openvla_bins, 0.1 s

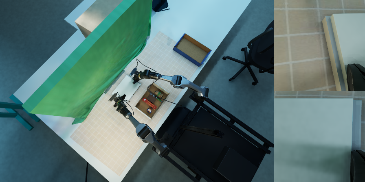R -32 -117 1236, -52 10 85, 48 -79 39, 0. L -166 63 1188, -23 -31 92, 68 -73 -7, 0. Camera 1218, 0 -21 -98

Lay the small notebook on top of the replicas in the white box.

128 128 128 128 128 128 0 128 128 130 128 128 128 0
